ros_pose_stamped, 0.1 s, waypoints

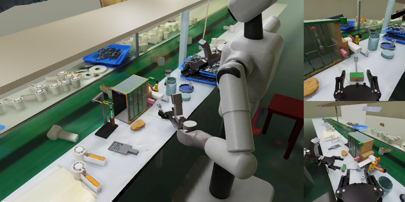R 326 -90 200, 50 81 -31, 85 -53 0, 43. L 329 102 60, 77 -61 -21, -62 -78 0, 67. Camera -187 1022 825, 46 -69 -56, -84 -55 -1
right_pose: {position: {x: 0.3255, y: -0.0898, z: 0.2002}, orientation: {x: -0.706, y: -0.393, z: -0.515, w: 0.286}}
right_gripper: {position: 0.0431}
left_pose: {position: {x: 0.3291, y: 0.1018, z: 0.0597}, orientation: {x: 0.734, y: -0.255, z: 0.593, w: 0.208}}
left_gripper: {position: 0.0667}

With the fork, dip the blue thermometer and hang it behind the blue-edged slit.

right_pose: {position: {x: 0.3257, y: -0.0899, z: 0.2001}, orientation: {x: -0.707, y: -0.393, z: -0.515, w: 0.285}}
right_gripper: {position: 0.0441}
left_pose: {position: {x: 0.3307, y: 0.0973, z: 0.0582}, orientation: {x: 0.733, y: -0.260, z: 0.593, w: 0.211}}
left_gripper: {position: 0.0675}
